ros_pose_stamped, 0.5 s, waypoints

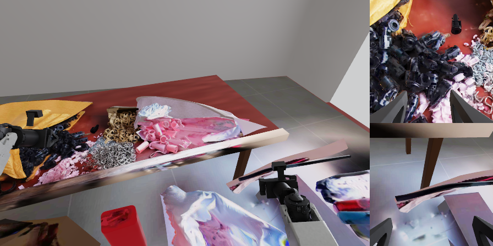R 608 -303 -19, 86 -11 -49, -2 -98 18, 89. L 700 608 123, 72 -2 -69, -4 -100 0, 48. Base. Camera 153 58 628, 79 0 -61, 0 -100 0
right_pose: {position: {x: 0.6083, y: -0.3030, z: -0.0187}, orientation: {x: 0.863, y: 0.035, z: 0.498, w: 0.084}}
right_gripper: {position: 0.0889}
left_pose: {position: {x: 0.7003, y: 0.6080, z: 0.1226}, orientation: {x: 0.920, y: -0.017, z: 0.391, w: 0.005}}
left_gripper: {position: 0.0479}
base: {forward: 0.0000, left: 0.0000, turn_left: 0.000}

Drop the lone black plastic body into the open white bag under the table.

right_pose: {position: {x: 0.6084, y: -0.3029, z: -0.0185}, orientation: {x: 0.863, y: 0.036, z: 0.498, w: 0.083}}
right_gripper: {position: 0.0896}
left_pose: {position: {x: 0.7003, y: 0.6078, z: 0.1224}, orientation: {x: 0.920, y: -0.017, z: 0.390, w: 0.006}}
left_gripper: {position: 0.0483}
base: {forward: 0.0256, left: 0.0036, turn_left: -0.021}
